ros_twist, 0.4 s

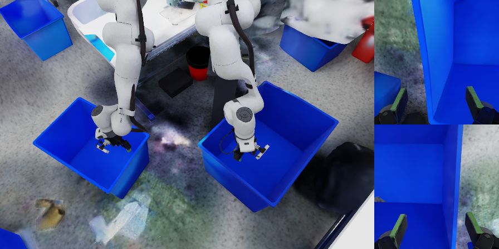R -571 -428 617, -5 -17 -98, -85 53 -5, 85. L -568 258 474, -11 -19 -97, 38 90 -22, 85. Camera -1141 -247 1802, 51 10 -86, 15 -99 -3

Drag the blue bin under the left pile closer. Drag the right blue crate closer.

right_twist: {linear: {x: -0.065, y: 0.046, z: -0.256}, angular: {x: -0.01, y: 0.00, z: -0.01}}
right_gripper: {position: 0.086}
left_twist: {linear: {x: -0.018, y: -0.047, z: -0.137}, angular: {x: -0.01, y: -0.01, z: 0.01}}
left_gripper: {position: 0.085}
